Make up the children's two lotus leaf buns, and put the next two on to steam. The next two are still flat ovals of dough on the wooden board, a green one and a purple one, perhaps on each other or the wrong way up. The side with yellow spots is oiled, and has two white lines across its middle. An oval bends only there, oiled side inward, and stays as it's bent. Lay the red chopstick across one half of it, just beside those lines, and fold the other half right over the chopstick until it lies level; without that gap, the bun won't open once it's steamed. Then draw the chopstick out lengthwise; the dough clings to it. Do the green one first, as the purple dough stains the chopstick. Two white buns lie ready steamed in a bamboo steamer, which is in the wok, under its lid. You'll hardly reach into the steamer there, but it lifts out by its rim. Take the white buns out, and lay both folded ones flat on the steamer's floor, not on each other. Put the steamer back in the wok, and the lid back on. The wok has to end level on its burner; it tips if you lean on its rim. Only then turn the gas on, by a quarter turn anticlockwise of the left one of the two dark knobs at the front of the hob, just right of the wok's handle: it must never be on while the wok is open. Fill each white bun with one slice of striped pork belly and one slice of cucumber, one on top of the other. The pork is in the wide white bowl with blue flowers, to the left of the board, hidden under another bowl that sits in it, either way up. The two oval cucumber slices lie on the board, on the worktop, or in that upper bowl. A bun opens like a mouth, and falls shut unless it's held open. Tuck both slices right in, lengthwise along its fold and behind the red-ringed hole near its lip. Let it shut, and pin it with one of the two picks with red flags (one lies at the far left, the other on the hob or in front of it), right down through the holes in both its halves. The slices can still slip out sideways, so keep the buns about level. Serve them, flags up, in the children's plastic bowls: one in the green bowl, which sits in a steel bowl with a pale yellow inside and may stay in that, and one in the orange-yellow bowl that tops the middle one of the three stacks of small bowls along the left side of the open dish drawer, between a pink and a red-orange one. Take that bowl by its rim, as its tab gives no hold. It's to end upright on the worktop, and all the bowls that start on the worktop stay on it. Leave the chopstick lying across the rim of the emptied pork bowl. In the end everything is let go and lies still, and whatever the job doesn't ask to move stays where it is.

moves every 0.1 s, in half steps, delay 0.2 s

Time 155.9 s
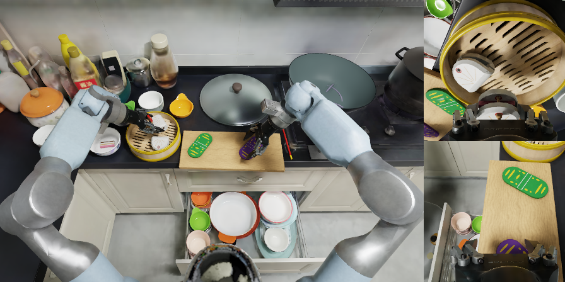C555 R533704382452588497496501600082e598626299 L448703412554575538445498583066e410627297

L442504531498486500490
L427504536498482502490e504514520
L452504524500488502490e505506512
L456504524500490502490
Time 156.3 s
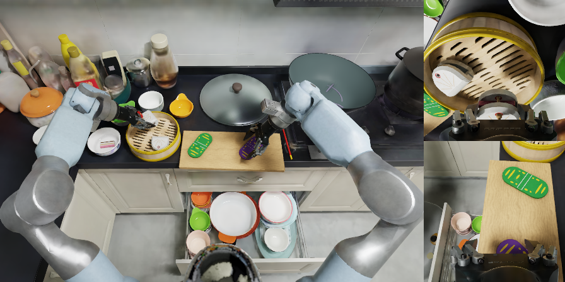C555 R533704382452588497496501600082e598626299 L438703418551575542437499578066e409630299

L444504531500486500490
L429506536500482500490
L452506522500488500490
L454504522498490502490
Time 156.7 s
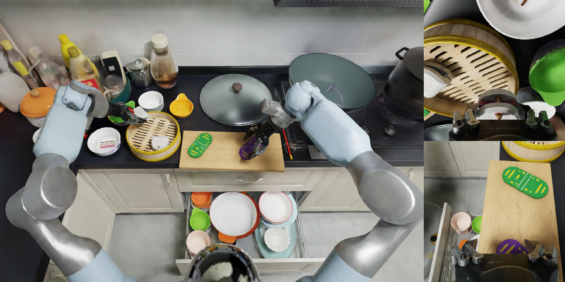C555 R533704382452588497496501600082e598626299 L428703424547575547430498572066e409632302

L442502529498486500490
L427504538500484502490
L452506522500490502490
L454510522500488500490
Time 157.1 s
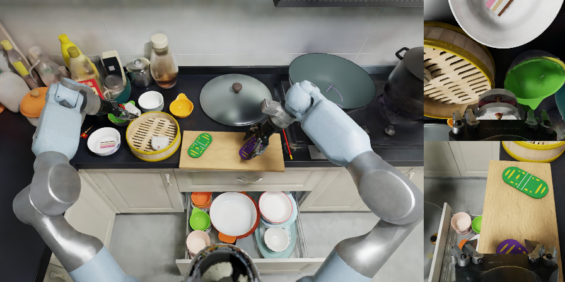C555 R533704382452588497496501600082e598626299 L418703430542575550425498566066e409637306

L444514531500484500490
L440518529500484500490
L465528517500492500490
L483540508e503516512
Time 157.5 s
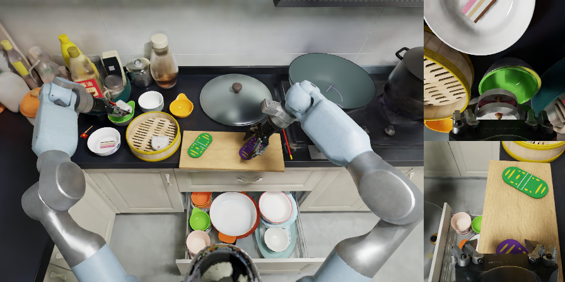C555 R533704382452588497496501600082e598626299 L408706435537575554419498558066e409642309

L494546503e503510510
L494550497
L498532498
L498520498
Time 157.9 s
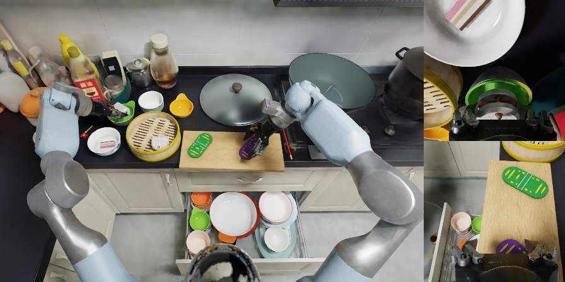C555 R533704382452588497496501600082e598626299 L407712436537575555418498558066e408644311

L498510500500500500514
L498506498500500502509
L498506498500500500508
L498508496
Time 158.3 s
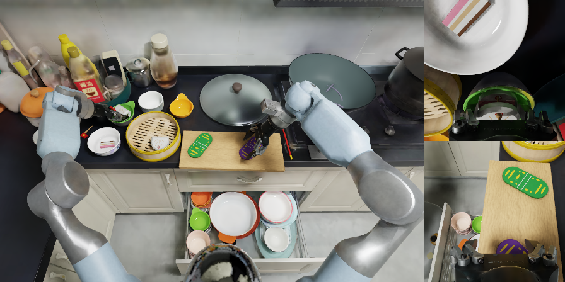C555 R533704382452588497496501600082e598626299 L406714436537575555418498558072e408645311

L496508496
L498508498
L491486491
L486464483
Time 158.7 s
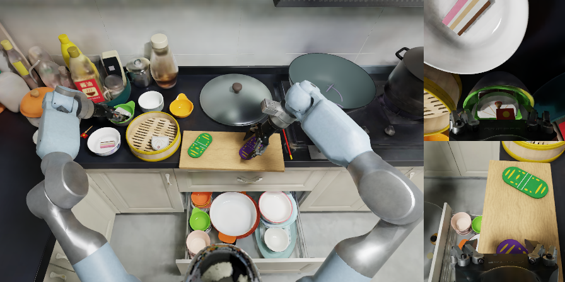C555 R533704382452588497496501600082e598626299 L406714436537575555418498558072e408644311

L478438476
L475428472
L469422467
L467420463
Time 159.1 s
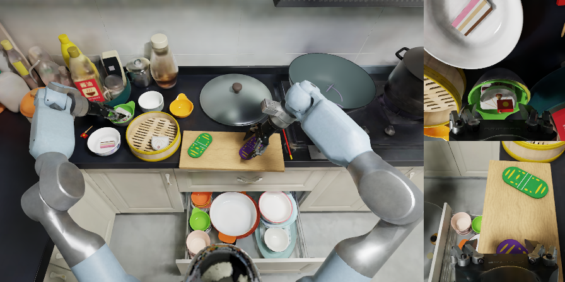C555 R533704382452588497496501600082e598626299 L404704431538575554419499558073e407641308

L476448478
L490482495
L498506498
L498506498
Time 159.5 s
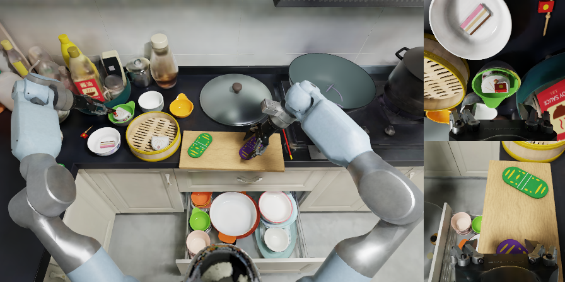C555 R533704382452588497496501600082e598626299 L400693427537575555418498558073e406637304

L498506498
L496506498
L496502498
hold
hold
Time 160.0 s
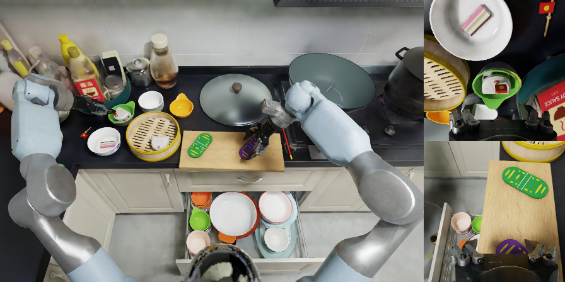C555 R533704382452588497496501600082e598626299 L400694427537575555418498558073e407634302

hold
L523502484496492502500
L549502468494484503500
L571494460494486501500
L570500456494486501500
L568504454494484501500e540436446
L568502456494486501500e552438455
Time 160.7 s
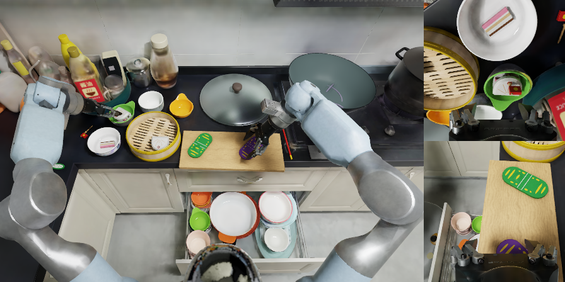C555 R533704382452588497496501600082e598626299 L409694421528578556411498546073e410624293

L558504455492484505500
L556506455492482503500
L562502456494484501500
L565504458494484503500e578454469
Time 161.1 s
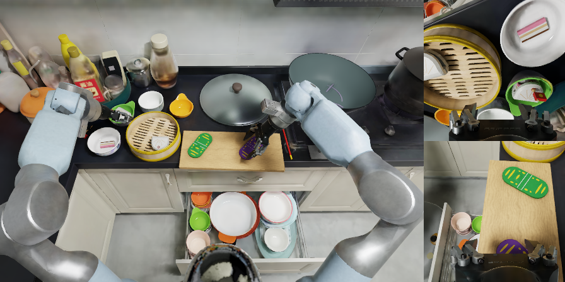C555 R533704382452588497496501600082e598626299 L421694413520580556406499535073e419614284

L565506458494484503500e592454472
L555510459494484505500
L549520458494482503500
L553524459494482503500
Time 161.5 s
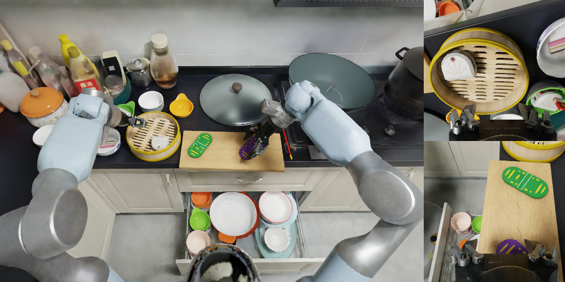C555 R533704382452588497496501600082e598626299 L434695406513582556403500523073e432606278

L551524461494486503500
L532516475496492502500e501496484
L525514482496494502500e481500488
L531514483498492498500
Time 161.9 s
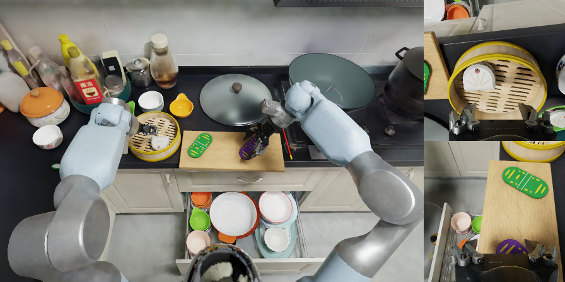C555 R533704382452588497496501600082e598626299 L442699399505584554401498512073e442603274

L533514483498494500500
L523512484498494502500e483500493
L517508488e463504495
L521506490498498498500
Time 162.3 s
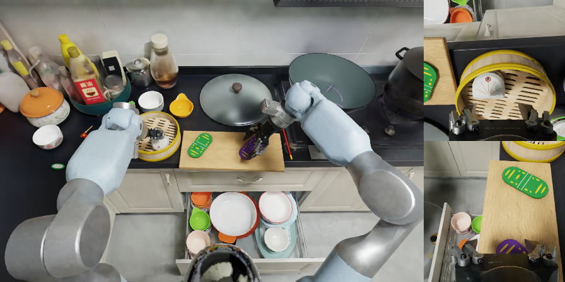C555 R533704382452588497496501600082e598626299 L446702396501585553400497506073e441603273

L515504493
L512504495500498500500e474506500
L509506493500496500500e462508499
L516506495
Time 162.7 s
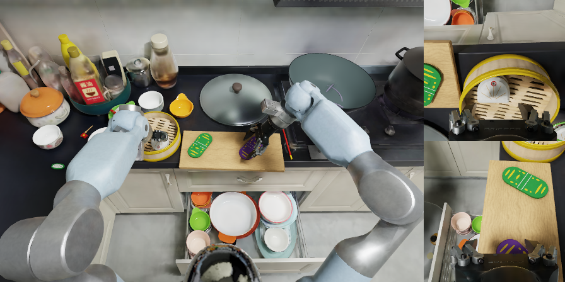C555 R533704382452588497496501600082e598626299 L448703395500585552400498504073e437603272

L516506495498498500500
L508504495
L504502498e474506502
Le470508503
